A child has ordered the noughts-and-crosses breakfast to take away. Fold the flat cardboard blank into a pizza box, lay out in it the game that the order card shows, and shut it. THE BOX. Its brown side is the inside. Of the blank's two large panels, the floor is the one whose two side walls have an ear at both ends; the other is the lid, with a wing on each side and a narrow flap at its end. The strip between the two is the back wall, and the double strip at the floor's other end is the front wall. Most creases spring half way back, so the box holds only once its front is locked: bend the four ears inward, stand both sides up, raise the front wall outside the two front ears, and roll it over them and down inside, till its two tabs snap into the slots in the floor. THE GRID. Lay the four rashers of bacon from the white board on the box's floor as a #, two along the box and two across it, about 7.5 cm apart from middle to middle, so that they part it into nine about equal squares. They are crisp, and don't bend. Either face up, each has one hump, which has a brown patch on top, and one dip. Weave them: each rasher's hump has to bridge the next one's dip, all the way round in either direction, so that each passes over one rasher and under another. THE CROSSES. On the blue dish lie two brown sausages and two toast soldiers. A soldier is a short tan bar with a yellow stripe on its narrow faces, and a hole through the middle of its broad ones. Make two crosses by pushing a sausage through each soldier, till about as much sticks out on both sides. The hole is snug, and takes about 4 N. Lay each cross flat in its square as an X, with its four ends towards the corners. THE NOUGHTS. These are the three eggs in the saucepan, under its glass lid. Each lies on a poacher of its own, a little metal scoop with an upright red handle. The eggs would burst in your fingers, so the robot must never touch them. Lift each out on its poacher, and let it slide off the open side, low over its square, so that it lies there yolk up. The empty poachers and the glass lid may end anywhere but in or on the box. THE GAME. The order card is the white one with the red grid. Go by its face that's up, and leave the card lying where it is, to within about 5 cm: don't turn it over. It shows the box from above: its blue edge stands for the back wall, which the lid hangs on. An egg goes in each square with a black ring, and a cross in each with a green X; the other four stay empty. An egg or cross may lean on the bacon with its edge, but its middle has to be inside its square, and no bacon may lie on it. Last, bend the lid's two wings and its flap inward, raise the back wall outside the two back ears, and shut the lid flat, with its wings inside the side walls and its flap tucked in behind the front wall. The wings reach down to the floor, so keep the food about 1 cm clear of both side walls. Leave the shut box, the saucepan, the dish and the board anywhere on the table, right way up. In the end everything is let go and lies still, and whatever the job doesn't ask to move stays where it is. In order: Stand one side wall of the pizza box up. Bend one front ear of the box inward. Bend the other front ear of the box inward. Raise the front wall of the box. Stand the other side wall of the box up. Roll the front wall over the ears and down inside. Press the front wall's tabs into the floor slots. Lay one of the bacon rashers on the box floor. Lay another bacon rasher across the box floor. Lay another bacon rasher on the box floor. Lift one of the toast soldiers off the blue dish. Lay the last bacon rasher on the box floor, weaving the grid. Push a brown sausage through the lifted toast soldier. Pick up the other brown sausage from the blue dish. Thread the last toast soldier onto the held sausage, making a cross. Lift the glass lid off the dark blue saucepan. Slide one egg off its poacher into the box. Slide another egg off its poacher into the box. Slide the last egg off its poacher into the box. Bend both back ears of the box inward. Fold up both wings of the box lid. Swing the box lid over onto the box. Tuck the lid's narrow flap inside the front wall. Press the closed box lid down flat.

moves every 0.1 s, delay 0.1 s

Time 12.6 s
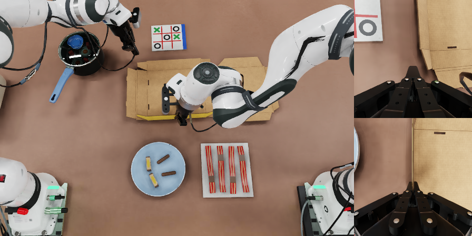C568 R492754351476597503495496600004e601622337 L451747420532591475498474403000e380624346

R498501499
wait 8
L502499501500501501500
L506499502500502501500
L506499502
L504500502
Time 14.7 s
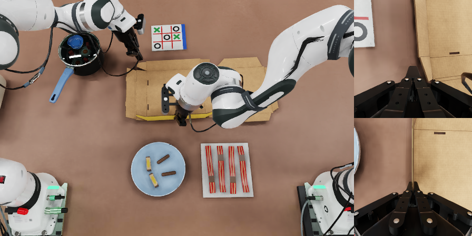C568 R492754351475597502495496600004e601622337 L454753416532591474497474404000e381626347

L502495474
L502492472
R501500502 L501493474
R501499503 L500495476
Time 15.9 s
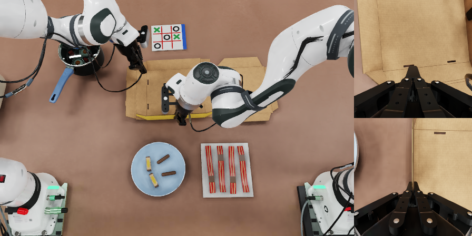C568 R492755352475597502496497600004e601623337 L460742391533590473495473404000e381610333

R501499498 L481497403502500503500
R501499498 L480497405503501503500
R501499499 L479498411503501503500
R502500499 L479499417504501504500
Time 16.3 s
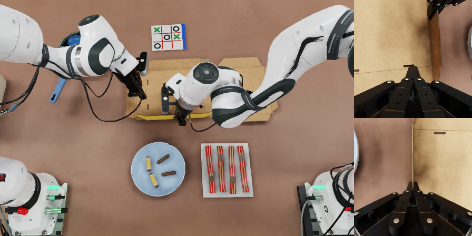C568 R491754351475597502495497600004e601623337 L461742360534590472496472404000e381600317

R502500500 L479506437504501504500
R502500500 L480513456504501504500
R502500500 L483511477504501503500
R502500500 L488507489503501502500
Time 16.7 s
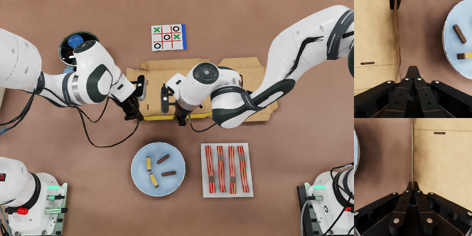C568 R491754351475597502495497600004e601623337 L458744344532591474497473404000e383595308

R502500500 L492502495
R502500500 L495500497
R502500500 L495500496
L495500496
L495500496
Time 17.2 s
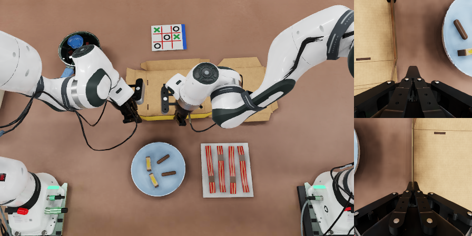C568 R491754351475597502495497600004e601623337 L457746343532591474497474403000e383595308

L496499497
L497498498
L498497499
L498497500
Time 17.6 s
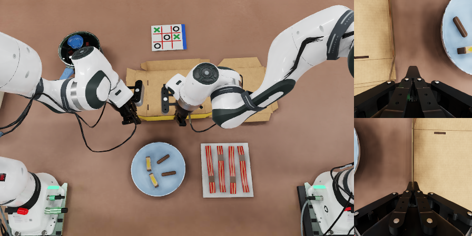C568 R492755351475597502495497600004e601623337 L456746342531592475496475403000e383595307

L499498500
hold
hold
hold
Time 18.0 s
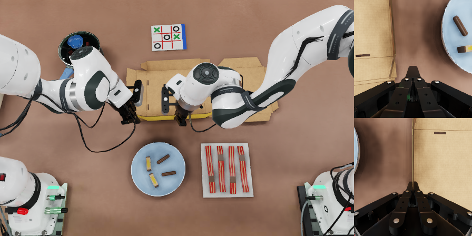C568 R492755351475597502495497600004e601623337 L455745343531592476496476403000e383595306

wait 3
L501509500
L501519501
L502522504
L503525507
L504522513
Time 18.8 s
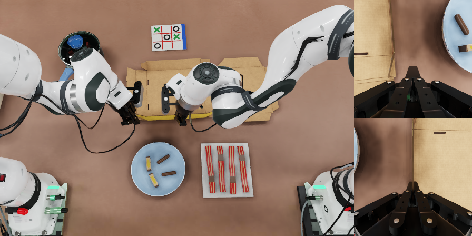C568 R492754351475597502495496600004e601622337 L455747342531592477497476403000e383595307

L505517520
L507513526
L509510530
L511509529
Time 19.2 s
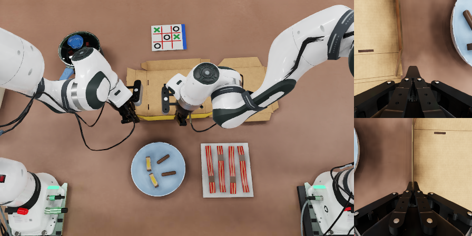C568 R492754351475597502495496600004e601622337 L454750346530592477497477403000e383597312

L512509527497500499500
L513509525497500500500
L513510523497500500500
L511511517497500500500
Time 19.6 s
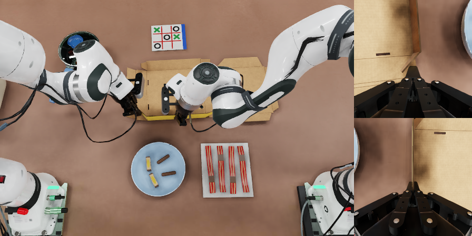C568 R492754351475597502495496600004e601622337 L456749354531592477496477403000e383599315

L508511512
L500503511498500500500
L492495512499499499500
L475484517502499493500
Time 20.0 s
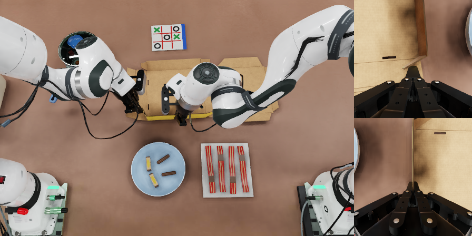C568 R492754351475597502495496600004e601622337 L457749355532592477496477403000e383599317

L458475522505498487500
L440481523507497483500
L426492519509497484500
L443514511507497488500
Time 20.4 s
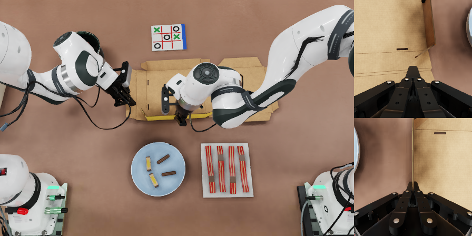C568 R492754351475597502495496600004e601622337 L448744362546587482496482402000e377597314

L467530506505498491500
L499532502502500495500
L519532503
L529521504
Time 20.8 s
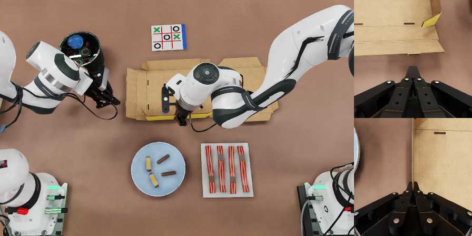C568 R492754351475597502495496600004e601622337 L435749363553584489497489401000e373597314

L533511508
L531499510
L528492510
L527487509499497499500
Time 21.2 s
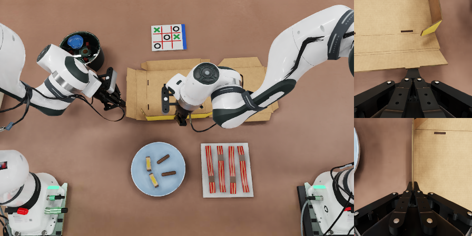C568 R492754351475597502495496600004e601622337 L442751363554583487494489401000e373599320

L527485508
L526485508
L524485508
L518488507
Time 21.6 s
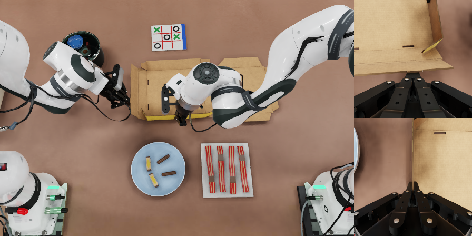C568 R492754351475597502495496600004e601622337 L450747364555583488496488401000e375599318

L514491507
L497486508498500503500
L483480509497501506500
L483469523501509512500
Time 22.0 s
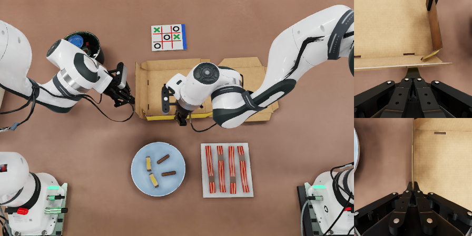C568 R492754351475597502495496600004e601622337 L452745364553583487495487401000e376598315

L485462536506517517500
L494468553509523519540
L500480548508518515540
L502493561508522516540
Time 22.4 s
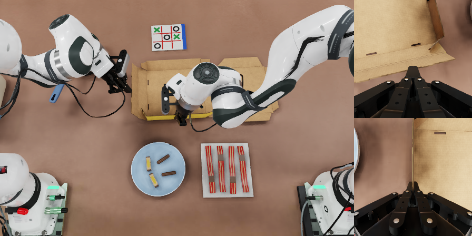C568 R492754351475597502495496600004e601622337 L448735373537592484479492402007e377595310

L501505572506528519540
L502512587505533522540
L506521596501534522540
L507531599499533523536
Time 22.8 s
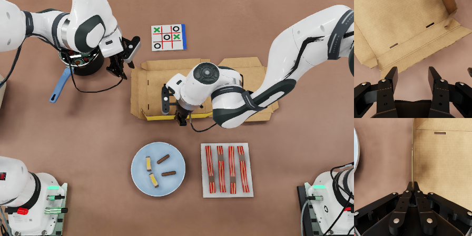C568 R492754351475597502495496600004e601622337 L447729390512598487451494413056e380599317

L504547579497527520524
L502558559497523517511
L498552538497514511500
L494539526499508507500
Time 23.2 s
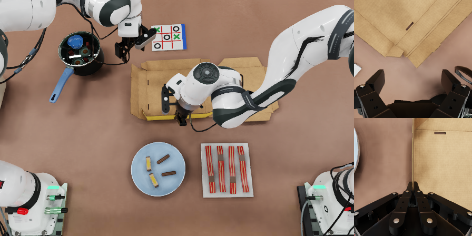C568 R492754351475597502495496600004e601622337 L451737408489598485429482432086e388614335

L490524521500504505500
L486513519501502504500
L485510517501501504500
L486512516501501504500
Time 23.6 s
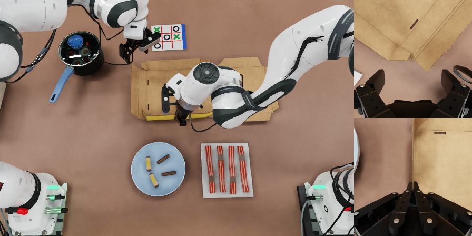C568 R492754351475597502495496600004e601622337 L452740410488598485428481433086e390619339

L489513512500501503500
L495513508
L499510504
L501506502
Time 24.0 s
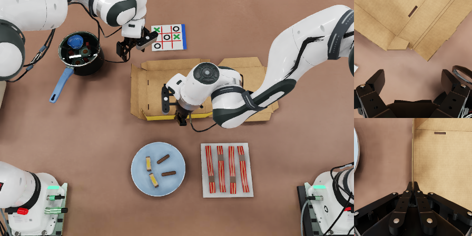C568 R492754351475597502495496600004e601622337 L448743413484598485428479434086e390621340

hold
L501497500
L501495499
L500496498
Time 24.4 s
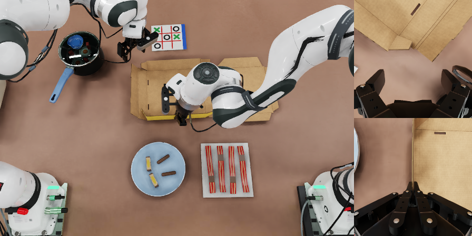C568 R492754351475597502495496600004e601622337 L449744414485598485428478434086e390622342

L500497497
L499498497
L499498497
L498498498
